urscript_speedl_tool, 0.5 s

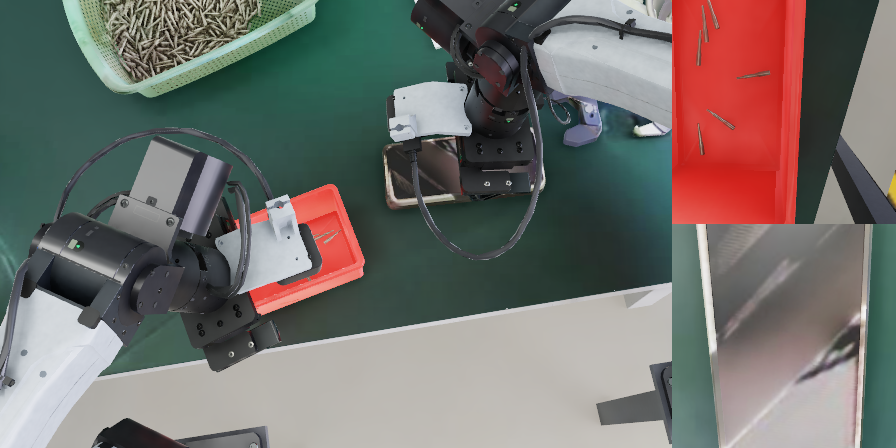R 44 771 295, -18 98 -6, -7 5 100, 97. L -179 713 143, 22 97 11, 38 2 -92, 96. Camera 839, -13 95 27, 99 13 0

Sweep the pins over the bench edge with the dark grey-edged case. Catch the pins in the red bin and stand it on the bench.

speedl(in_tool([0.017, 0.004, -0.076, -0.01, 0.01, 0.00]), a=5) # right
rq_move(0) # right
speedl(in_tool([0.010, -0.003, -0.092, -0.05, 0.22, -0.02]), a=5) # left
rq_move(0) # left
